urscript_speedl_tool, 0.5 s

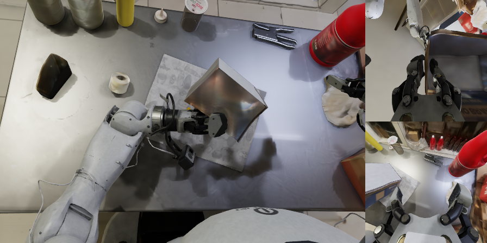R 544 588 322, -24 58 78, 96 3 28, 120. L 234 664 194, 94 -33 -8, 31 72 62, 12. Camera 867, 19 94 27, 98 -19 0

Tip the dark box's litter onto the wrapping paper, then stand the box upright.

speedl(in_tool([0.000, 0.000, 0.000, 0.00, 0.00, 0.00]), a=5) # right
rq_move(0) # right
speedl(in_tool([-0.002, -0.001, -0.001, 0.00, -0.02, 0.01]), a=5) # left
rq_move(244) # left
